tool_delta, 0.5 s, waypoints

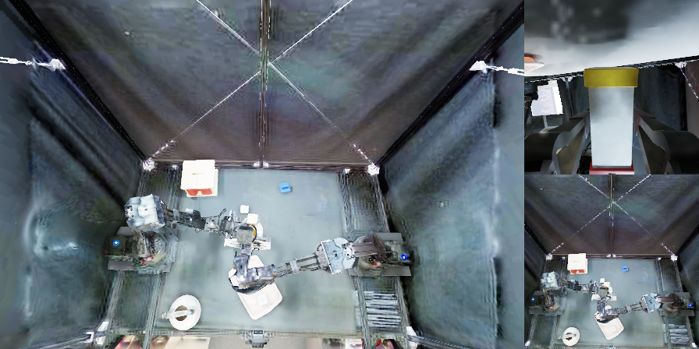R -21 869 239, 12 29 95, -99 9 10, 36. L -28 1057 245, 97 20 -11, 14 -12 98, 43. Camera 1144, 2 90 44, 100 -2 0

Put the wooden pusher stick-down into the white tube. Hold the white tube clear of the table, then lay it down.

R508511494507486512464 L516494498504488487457
